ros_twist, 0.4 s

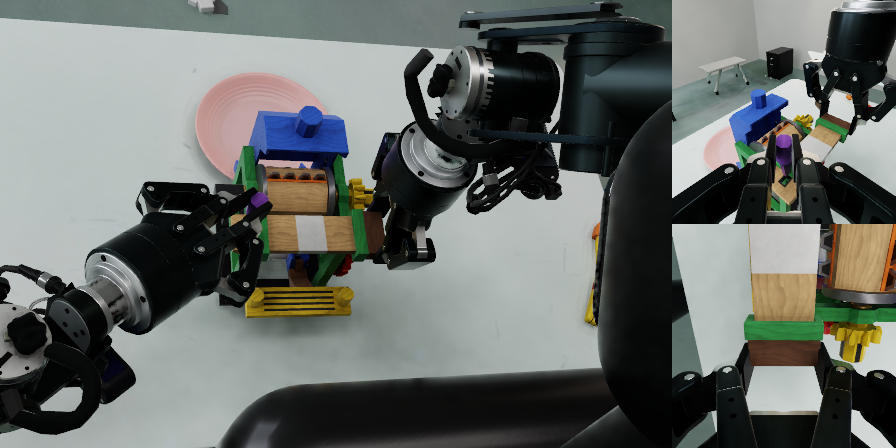R 315 -79 200, 0 -1 -100, 100 -3 0, 50. L 314 70 267, 60 -75 -28, -78 -62 -1, 16. Camera 3 203 857, 42 -30 -85, -15 -95 27

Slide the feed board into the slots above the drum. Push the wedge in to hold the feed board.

right_twist: {linear: {x: 0.000, y: 0.000, z: 0.000}, angular: {x: 0.00, y: 0.00, z: 0.00}}
right_gripper: {position: 0.034}
left_twist: {linear: {x: 0.000, y: 0.002, z: -0.016}, angular: {x: -0.02, y: 0.00, z: 0.00}}
left_gripper: {position: 0.001}
